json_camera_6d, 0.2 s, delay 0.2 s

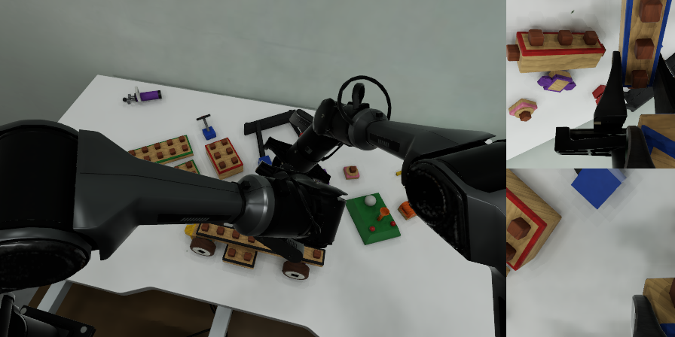R 61 18 673, -36 45 82, 84 54 7, 31. L 68 29 557, 0 -11 99, -84 -55 -6, 31. Camera 643, 0 -57 -82
{"right": {"position": [0.061, 0.018, 0.673], "rotation": [0.408, -0.715, 0.568, 0.840, 0.538, 0.073], "gripper": 0.031}, "left": {"position": [0.068, 0.029, 0.557], "rotation": [-0.549, 0.831, 0.091, -0.836, -0.546, -0.063], "gripper": 0.031}}

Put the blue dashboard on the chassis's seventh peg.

{"right": {"position": [0.062, 0.019, 0.670], "rotation": [0.402, -0.710, 0.578, 0.842, 0.534, 0.071], "gripper": 0.000}, "left": {"position": [0.065, 0.029, 0.558], "rotation": [-0.535, 0.841, 0.076, -0.844, -0.531, -0.072], "gripper": 0.000}}
